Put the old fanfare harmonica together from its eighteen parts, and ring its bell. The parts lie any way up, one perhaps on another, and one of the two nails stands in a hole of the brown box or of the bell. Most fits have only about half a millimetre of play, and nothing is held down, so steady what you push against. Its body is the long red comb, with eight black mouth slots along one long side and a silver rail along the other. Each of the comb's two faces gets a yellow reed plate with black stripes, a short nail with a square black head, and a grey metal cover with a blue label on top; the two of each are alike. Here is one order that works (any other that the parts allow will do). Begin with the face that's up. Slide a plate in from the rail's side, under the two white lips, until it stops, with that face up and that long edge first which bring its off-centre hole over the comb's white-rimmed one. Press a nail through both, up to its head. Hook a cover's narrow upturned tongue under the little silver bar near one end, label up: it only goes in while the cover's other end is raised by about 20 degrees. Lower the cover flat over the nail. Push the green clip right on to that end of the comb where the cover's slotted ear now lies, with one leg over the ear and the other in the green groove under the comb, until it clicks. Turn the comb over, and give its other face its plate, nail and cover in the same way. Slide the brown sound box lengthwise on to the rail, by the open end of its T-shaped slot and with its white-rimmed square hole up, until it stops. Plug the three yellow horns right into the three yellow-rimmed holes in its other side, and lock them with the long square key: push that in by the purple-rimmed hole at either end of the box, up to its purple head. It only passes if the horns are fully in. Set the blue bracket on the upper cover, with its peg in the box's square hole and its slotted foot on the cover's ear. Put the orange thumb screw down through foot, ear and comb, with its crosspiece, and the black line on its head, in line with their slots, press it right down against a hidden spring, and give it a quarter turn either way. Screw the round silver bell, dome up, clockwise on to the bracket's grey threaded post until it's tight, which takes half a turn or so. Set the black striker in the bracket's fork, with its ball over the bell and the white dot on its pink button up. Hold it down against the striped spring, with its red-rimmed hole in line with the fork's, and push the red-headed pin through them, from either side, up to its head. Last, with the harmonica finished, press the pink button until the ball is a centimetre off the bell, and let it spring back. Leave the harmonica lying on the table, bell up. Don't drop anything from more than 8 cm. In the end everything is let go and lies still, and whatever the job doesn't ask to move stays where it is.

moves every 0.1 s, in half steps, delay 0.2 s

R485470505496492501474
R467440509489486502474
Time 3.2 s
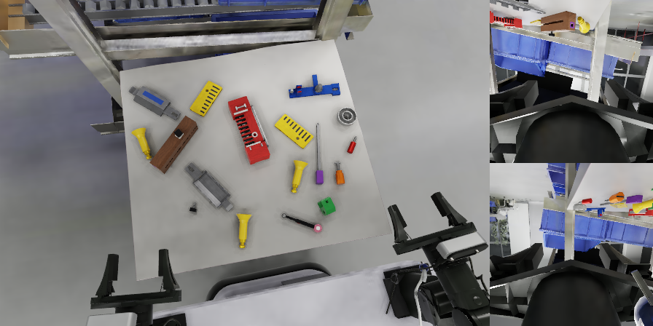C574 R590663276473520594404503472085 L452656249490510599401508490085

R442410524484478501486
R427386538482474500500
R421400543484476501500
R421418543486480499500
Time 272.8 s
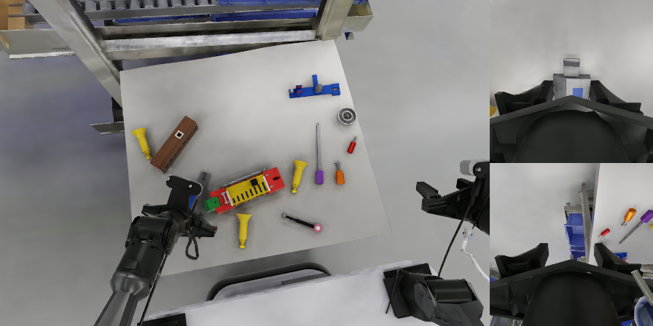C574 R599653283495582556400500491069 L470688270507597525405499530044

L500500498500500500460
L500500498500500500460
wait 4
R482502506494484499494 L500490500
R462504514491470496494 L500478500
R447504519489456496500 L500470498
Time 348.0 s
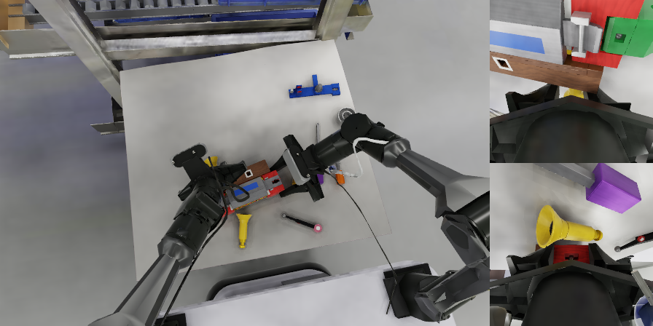C574 R521685289435570471540498408050 L485684297503584554412528462031

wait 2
L500492500
L500486500
L500480500
L500474500
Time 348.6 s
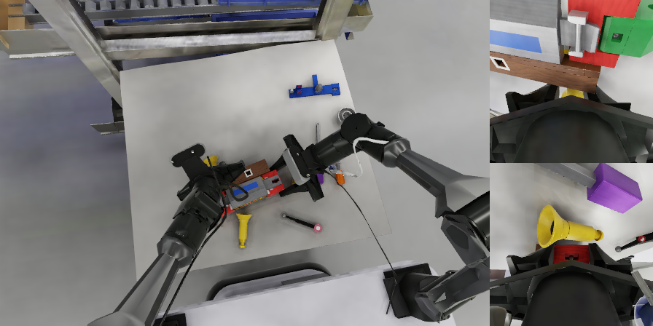C574 R521685289435571471539498408050 L485684297502584554412527461031

L502456500
L504442501
L520424482502510500500
R501500494 L535416460499518504500
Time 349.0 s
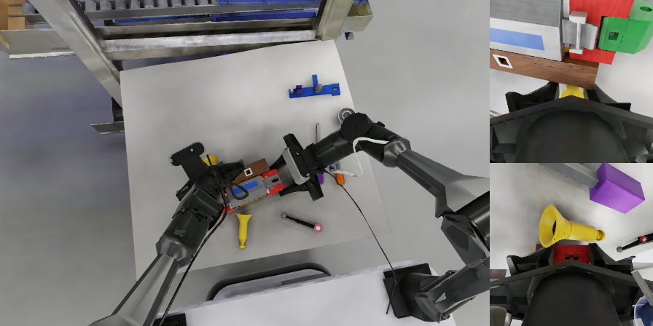C574 R521685290435571472539499408050 L485680296501585552412526460031

R501500494 L547430441496526507500
R501500494 L554448430494530509500
R501500494 L549466433492528509500
R501500494 L546480430490530510500
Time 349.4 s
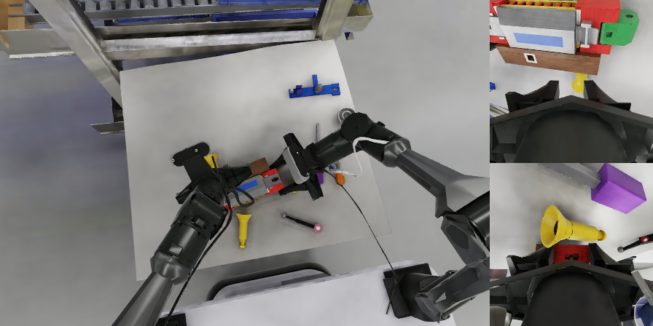C574 R521685290435571472539499408050 L490670289504587549408522469031

R501500494 L543490425487530512500
R501500496 L536494436490526510500
R501500496 L531508433487528514500
R501500496 L528520426484530517500
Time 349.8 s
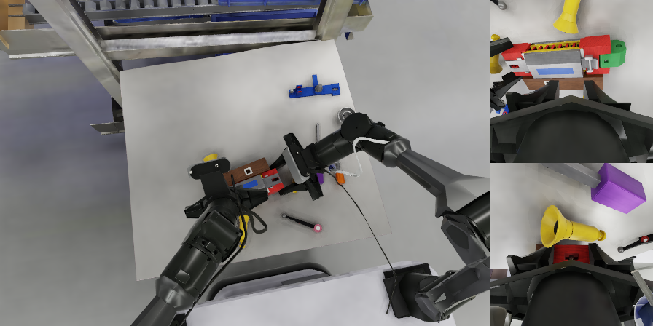C574 R521685290435571472539499408050 L497668278506590542403515482031

R501500496 L521520439486524516500
R501500496 L514532446486520516500
R501500496 L508538453486518516500
L506544454486518516500
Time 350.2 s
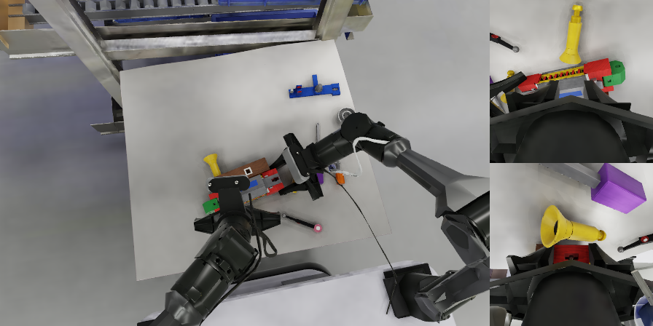C574 R521685290435571472539499408050 L501670269505593536401508493031

L502542460487516514500
L500542471489510512500
L498540481492506509500
L499538487494504507500
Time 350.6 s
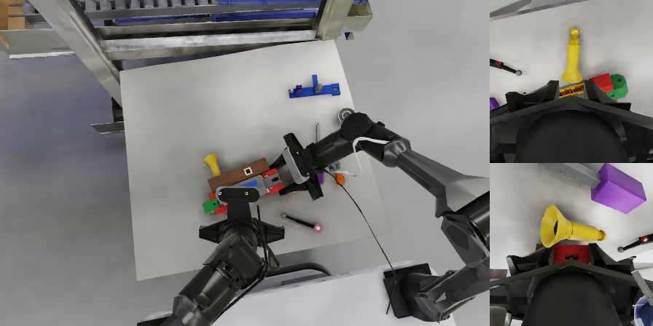C574 R521685290435571472539499408050 L502674264503595531400503501031

L500534492497504505500
L499532494497504505500
L499532494497504505500
L497532493497504505500
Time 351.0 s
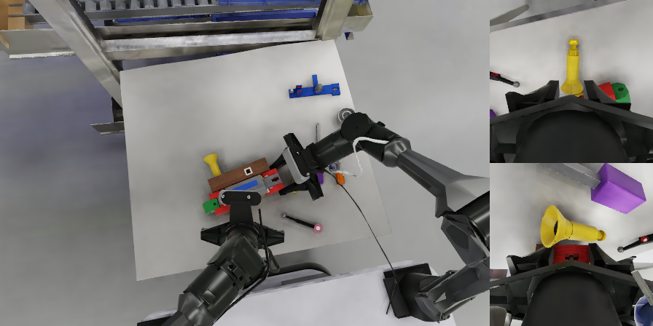C574 R521685290435571472539499408050 L502678263502596529400502502031

L497526495497504505500
L495520495499502506500
L495516495499502506500
L495514495
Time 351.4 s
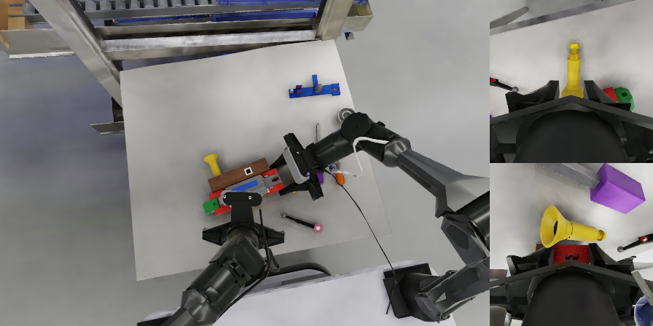C574 R521685290435571472539499408050 L503680263502596528400502503031

L495512495499502506500
L495512493499504506500
L495510495
L497508497
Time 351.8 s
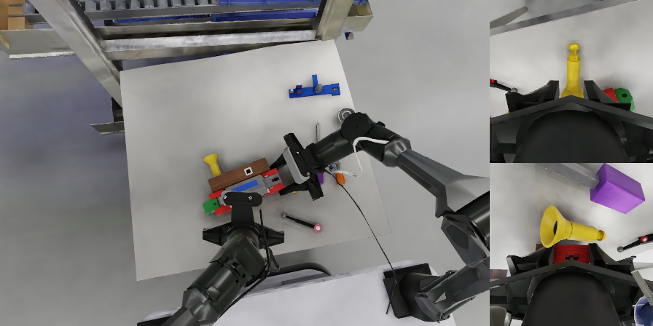C574 R521685290435571472539499408050 L502681262501596528400500503031

hold
hold
hold
hold
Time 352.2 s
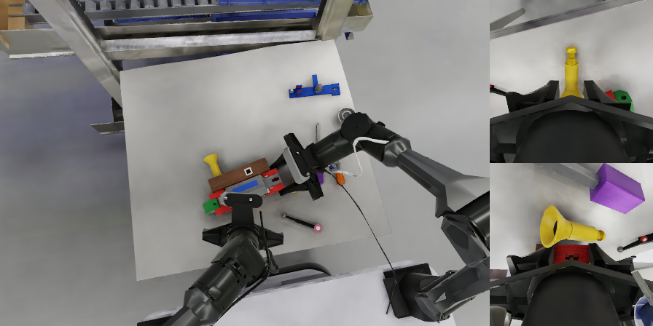C574 R521685290435571472539499408050 L502682262500596528400499504031

L498510498497496497500
L497518497497494497500
L497518497495494497500
L496518499497494497500
L495516503
L495516503500496500500
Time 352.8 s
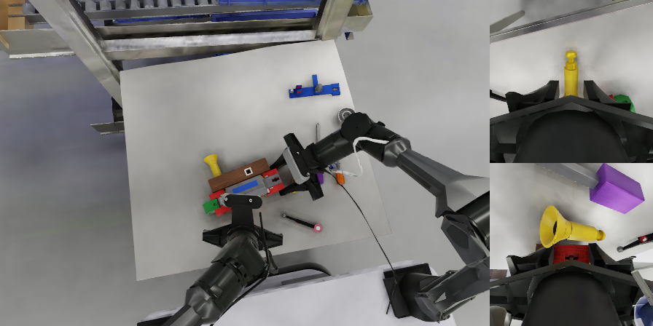C574 R521685290435571472539499408050 L502684262500596527400499504031

L499514504
L503514505500500500500
L505510505
L503506505
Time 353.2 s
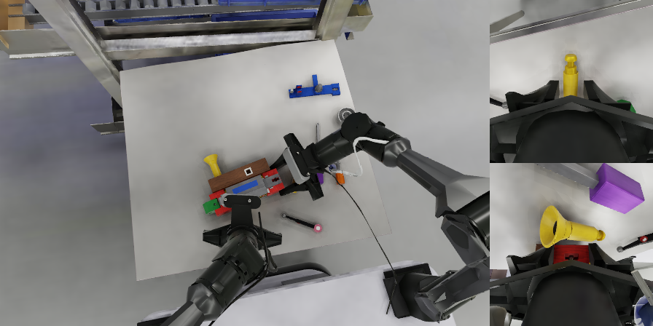C574 R521685290435571472539499408050 L502687262500596527400499503031

hold
hold
hold
hold
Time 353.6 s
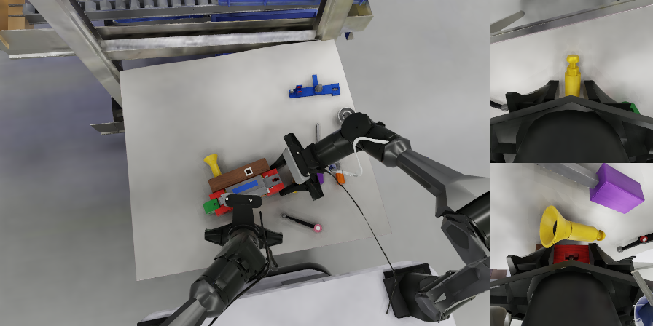C574 R521685290435571472539499408050 L502688262500596527400499503031

L500498502500500500469
L500498500500500500469
L500498500500500498483
L500498500500500498484
L500498500500500500484
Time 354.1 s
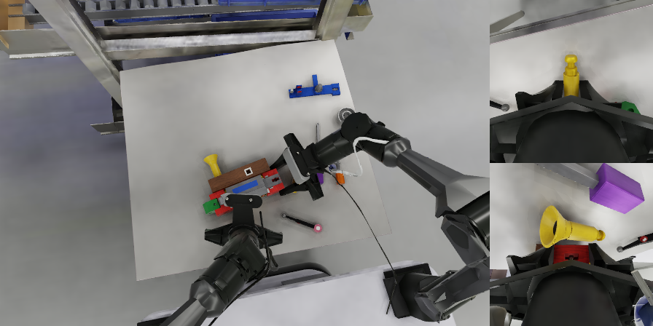C574 R521685290435571472539499408050 L502688262500596527400499503017

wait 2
L500466502502498498490
L500436502
L504400511508496490490
L508380520514494481490
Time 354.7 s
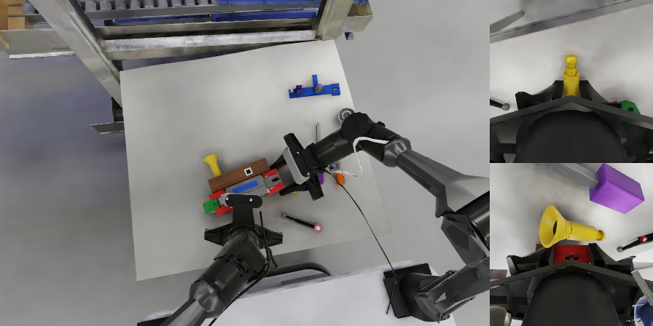C574 R521685290435571472539499408050 L502685263500596528400499503017

L509374535518490473490
L506372546519486469490
L502384566515482468490
L499394582513478470490
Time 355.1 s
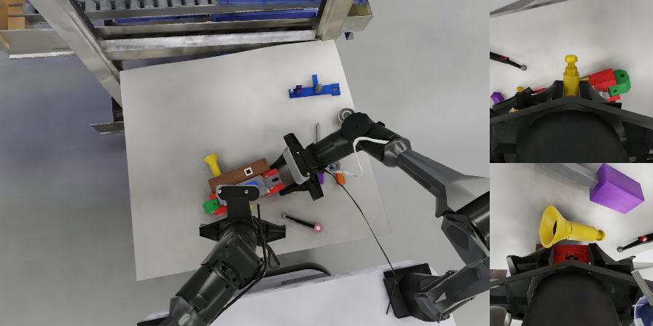C574 R521685290435571472539499408050 L503666267510593535401511499017

L495424591506478473490
L494454593501480478490
L496476587498482481490
L495496583496484483490
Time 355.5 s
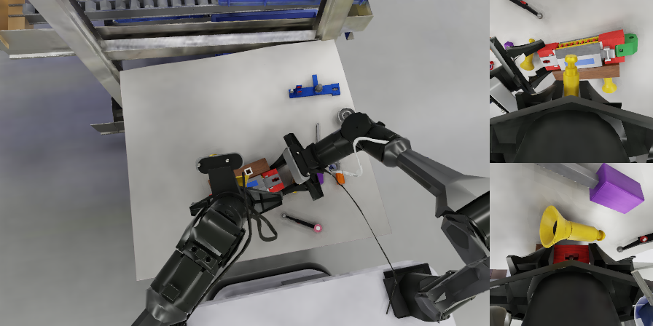C574 R521685290435571472539499408050 L501653281517590541404524486017

L491508582493484484490
L489512579493486486490
L488524573493488486490
L488532567490488488490
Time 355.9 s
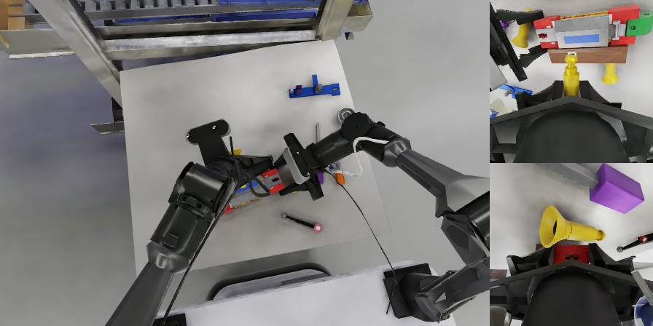C574 R521685290435571472539499408050 L498657294517592536407528475017

L489534561490490488490
L491536551492490490490
L494534538492492490490
L498526530494494491490
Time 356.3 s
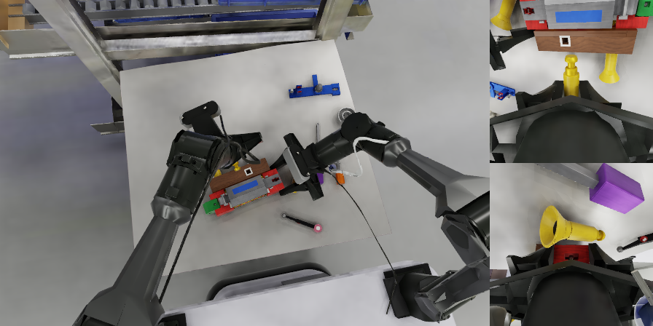C574 R521685290435571472539499408050 L494667303517594529410527467017

L501516525496494491490
L506500520500496492490
L507494514502498492490
L508492510502498492490
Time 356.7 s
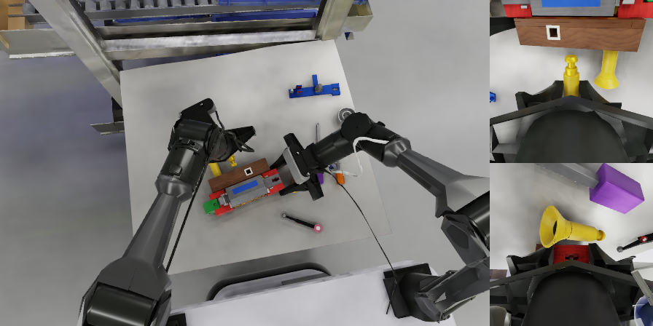C574 R521685290435571472539499408050 L492676306517596523411525462017

L509490508502498492490
L509490508502498492490
L508488510504498493490
L508488510504498493490
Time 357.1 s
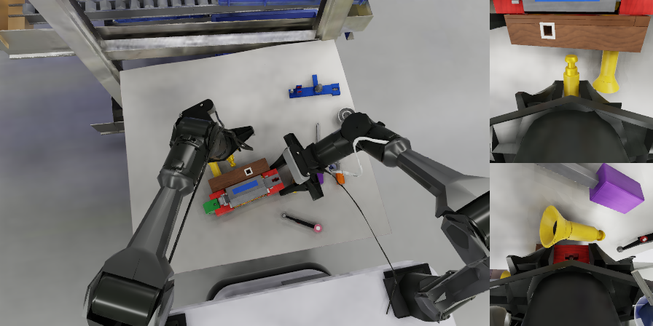C574 R521685290435571472539499408050 L492679307517597520411524461017

L508488510504498493490
L510482510504496493490
L510476510506498493490
L510470508506498491490
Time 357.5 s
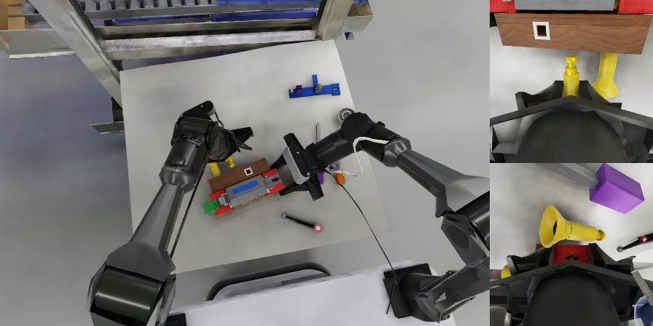C574 R521685290435571472539499408050 L492682307516597518411522460017

L511470506506498491490
L511470506506498493490
L511470506508498493490
L509474504506498493490
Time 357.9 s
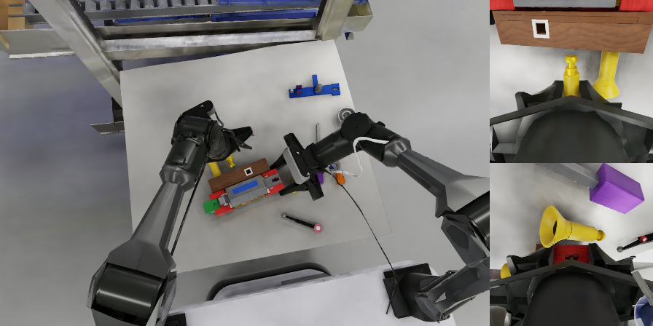C574 R521685290435571472539499408050 L492682307517597518411523460018

L508480502505498495490
L504486501
L502492502
L500496502
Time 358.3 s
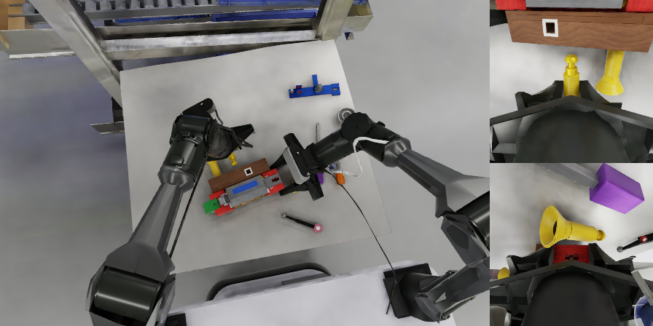C574 R521685290435571472539499408050 L493679308519596520412526460018

hold
hold
L500516500498500500490
L500528498
L501536496496502501490
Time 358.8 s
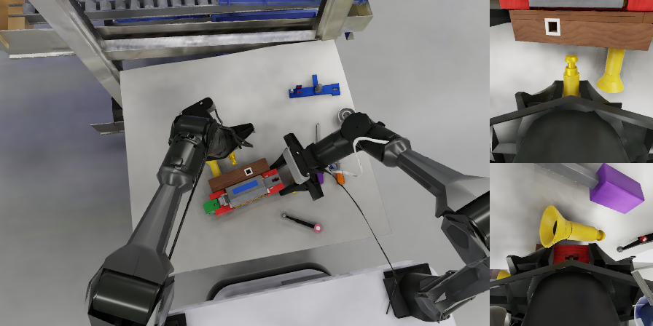C574 R521685290435571472539499408050 L493678308519596521412527460018

L499538496494502501490
L499538496494502501490
L499536494494502501490
L499536494494502501490
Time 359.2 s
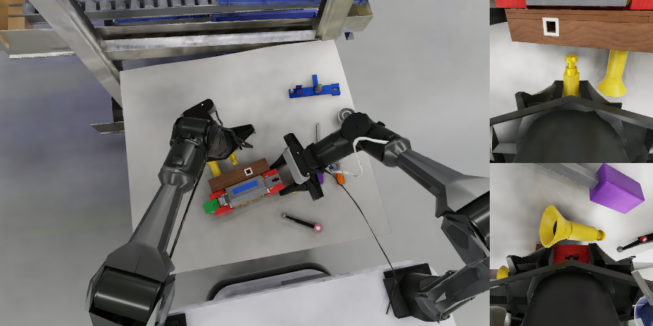C574 R521685290435571472539499408050 L493681308520596521412527460018

L497532493
L502524490496504499490
L505514487
L504510489
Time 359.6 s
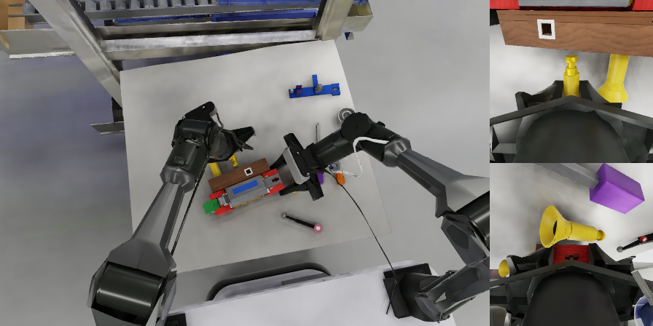C574 R521685290435571472539499408050 L494684308521596520412527461018

L502508490
L502506492
L502506492
L502506492
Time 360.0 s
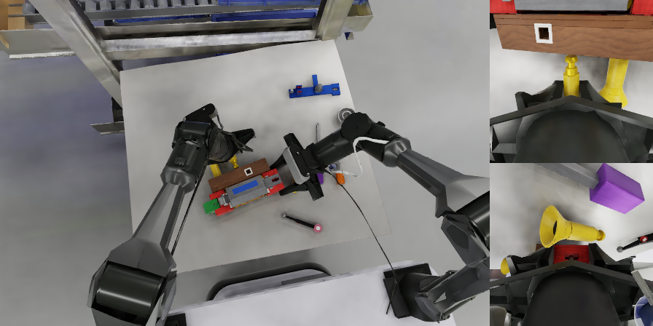C574 R521685290435571472539499408050 L494685307521596519412527461018

L504506493
L501504494
L501502496
hold
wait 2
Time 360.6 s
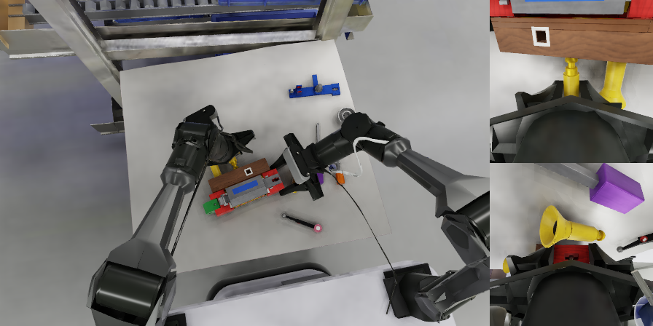C574 R521685290435571472539499408050 L494685306521596518412527461018

L500500498502500500490
L501500494504502501490
L503500495
L506500493502500500490
L508502493
L508502491498500500490
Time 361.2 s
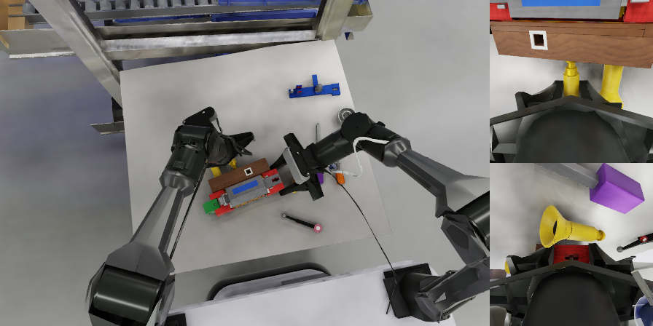C574 R521685290435571472539499408050 L494685305521596519412527462018

L505502495
L505502497
L505502497
L505502497
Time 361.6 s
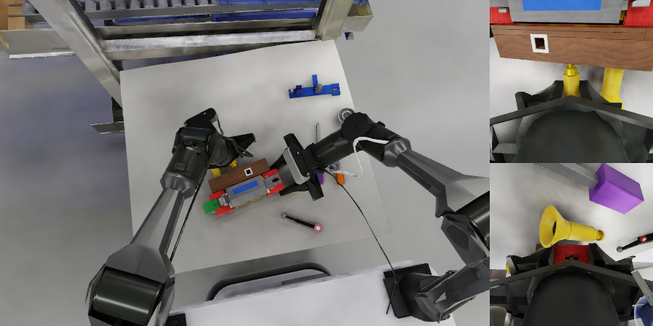C574 R521685290435571472539499408050 L494685305521596520412527462018

L505502497
L505502497
L503500497
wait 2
L501502494
L501504488497502503490
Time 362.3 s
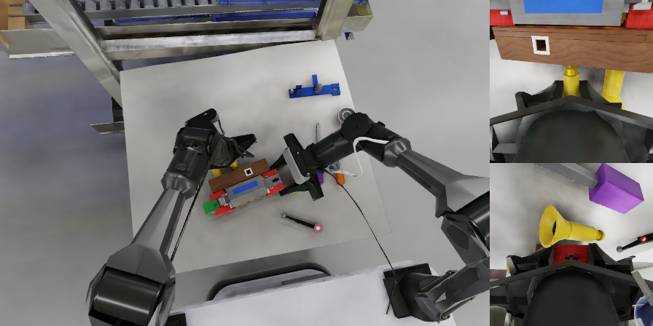C574 R521685290435571472539499408050 L494685305521596519412527462018

L501504484
L504504480
L501502486
L503500488502500500490
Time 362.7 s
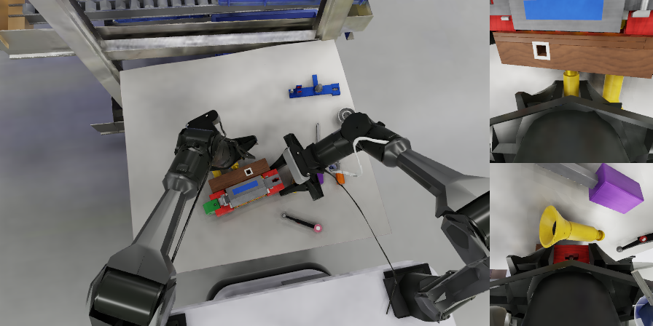C574 R521685290435571472539499408050 L495686303521596518411526462018

L504498489
L506498489
L503498495
hold
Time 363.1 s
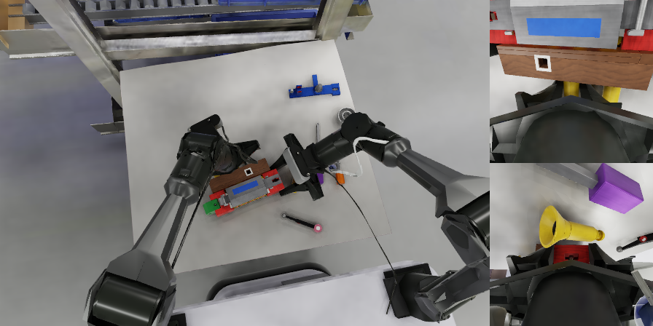C574 R521685289435571471539498408050 L496686301521596517411526462018

hold
hold
hold
hold
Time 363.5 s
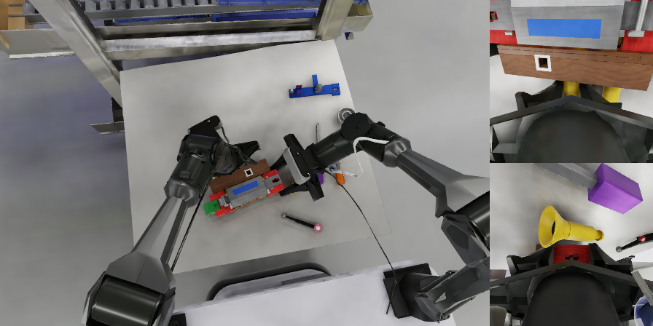C574 R521685289435571471539498408050 L496685300520596518411526462018

hold
hold
hold
R500500502502500500514 L500500500500500498514
R500500502502500500514 L498500502500500498514
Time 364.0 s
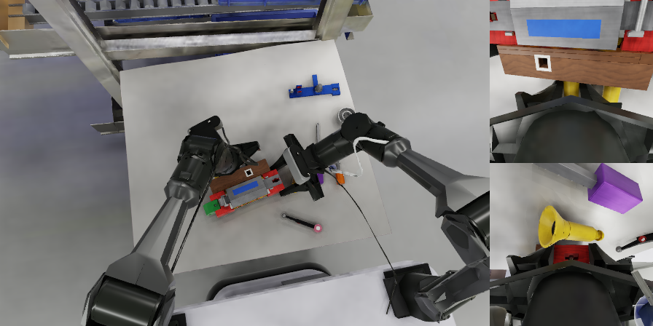C574 R521685289435571471539498408050 L496685300520596519411526462018

R500500502502502500512 L498500502500500498512
L495502505
L491504506
R504504501 L491504506
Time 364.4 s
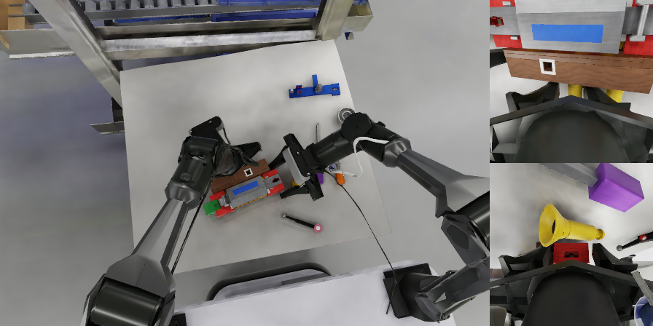C574 R521685289435570471539499408063 L497685300521596519412527462031

R504504501 L491504506
R502506500 L492504507
R502504498 L495504505
L495504505
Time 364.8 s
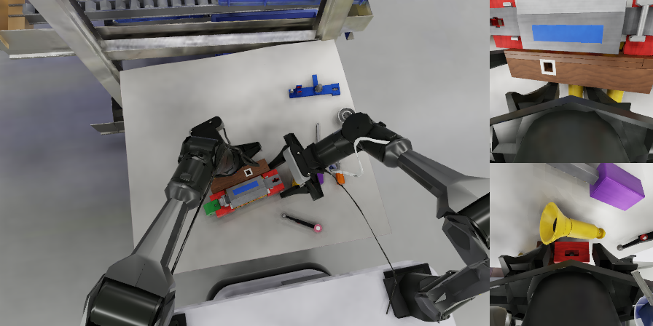C574 R521684290434570472539500408063 L497685300522596519411527463031

L495504505
L495504503
L498502502
hold
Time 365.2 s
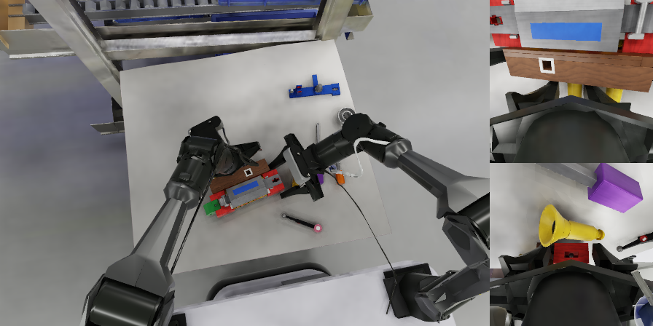C574 R521685290435570472538499408063 L497685300521596519412527462031

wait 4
R505490503 L497488497
R511480506 L495476495
R513472507 L490460492
R515466507 L488446489
R514462503497502497500 L468436485504510501500
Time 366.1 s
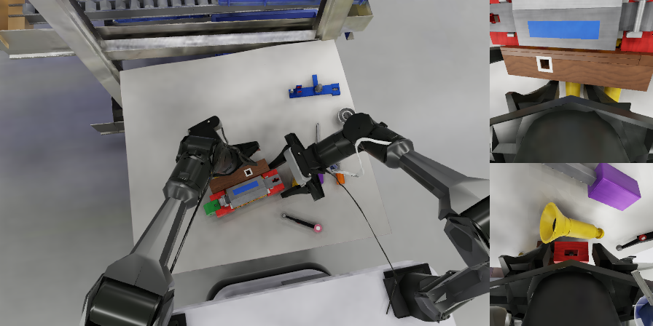C574 R522683290435571473538500408063 L496684300521596518412527462031

R515460497495504493500 L451434479506522499500
R515460489489512485500 L442444475510534500500
R514460481487520477500 L445460468510542500500
R513468476483526472500 L457476462511548498500
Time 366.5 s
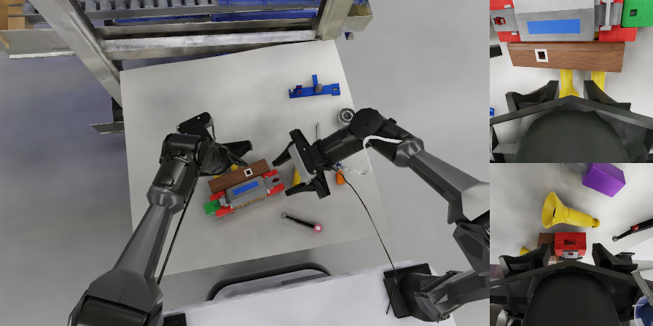C574 R524678290436573474536498407063 L489675298523595520409529470031

R513474476482530468500 L465484462511548498500
R514482481482534468500 L475488464513548497500
R515488485484536468500 L481490463513548497500
R514492491488538471500 L487492465513548497500
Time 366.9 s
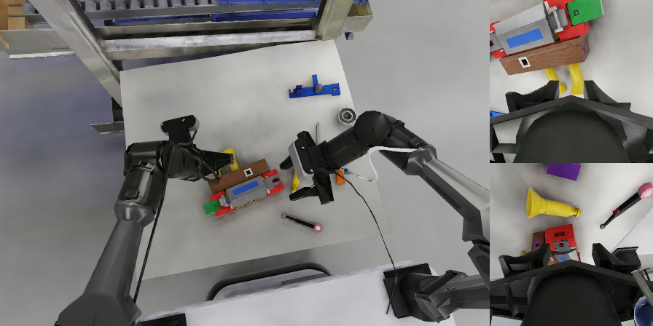C574 R527673286445580476520485403063 L481671293529594520405530496031

R513494495490538471500 L489492465515546497500
R513494499492540472500 L495494464515546495500
R514496503494542472500 L498496463515546495500
R513498505496544472500 L503496466517546496500
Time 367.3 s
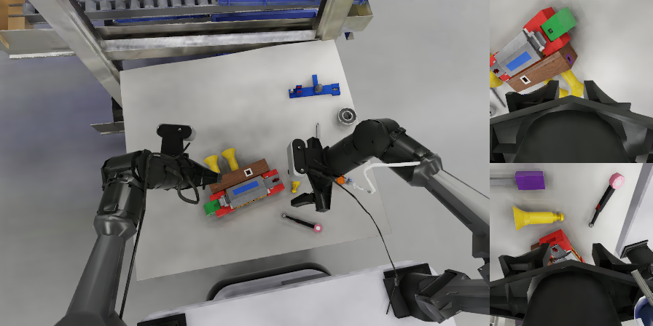C574 R530671282456587480493475403063 L478670288535591521408529527031

R512498509498544473500 L505496466518544494500
R512500513501544476500 L509496467518544494500
R511500517503544476500 L513498468520544494500
R512500519505546478500 L517498469520544494500
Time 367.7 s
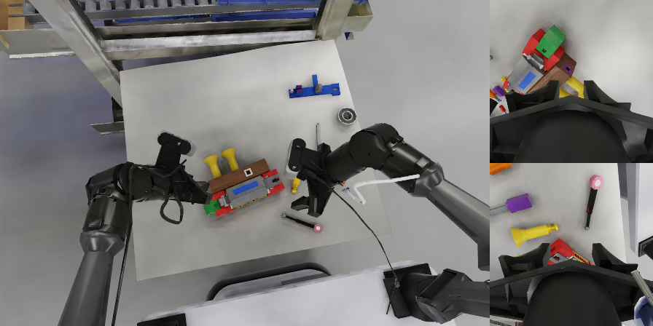C574 R532671281464592485471473408063 L476669284541589522417526549031

R510500522507546479500 L519500467520542494500
R509500524508546481500 L521498470522542492500
R509500526510546482500 L523500470522542492500
R508500530514548484500 L524500472522542492500
